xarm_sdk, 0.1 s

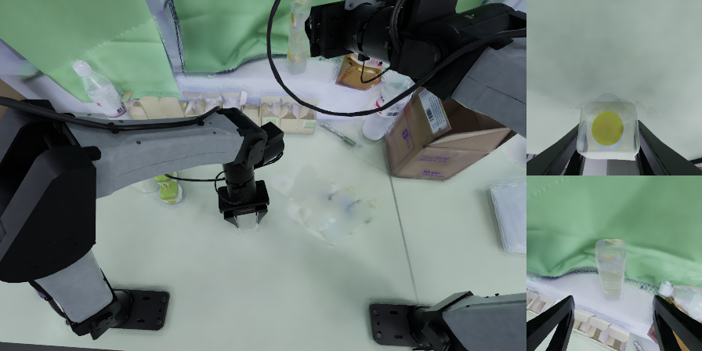R 475 -88 311, 86 32 -39, 34 -94 -1, 71. L 192 55 29, -37 -6 -93, 24 -97 -3, 44. Camera 51 1 548, 45 4 -89, 5 -100 -2
right.set_servo_cartesian([474.6, -88.3, 310.6, -179.2, -67.2, 19.4])
right.set_gripper_position(617)
left.set_servo_cartesian([192.1, 54.9, 29.1, -177.9, 22.1, 14.4])
left.set_gripper_position(383)

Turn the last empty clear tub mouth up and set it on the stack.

right.set_servo_cartesian([474.5, -88.4, 310.4, -179.2, -67.1, 19.4])
right.set_gripper_position(620)
left.set_servo_cartesian([204.2, 47.7, 51.6, -179.6, -0.1, 13.9])
left.set_gripper_position(326)
